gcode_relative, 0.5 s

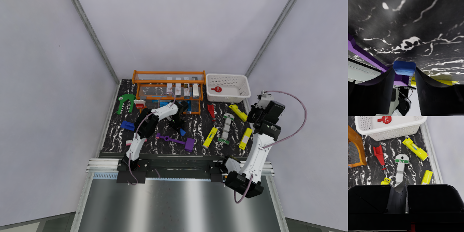R 252 -398 294, 80 -16 -58, -19 -98 -1, 0. L 248 -14 37, -22 -7 -97, 77 -63 -13, 40. Camera -152 17 975, 49 2 -87, 3 -100 -1

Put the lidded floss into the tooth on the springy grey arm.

T2 G91 G1 X3.6 Y63.5 Z69.9 A8.4 B-16.6 C-9.1 S0.0
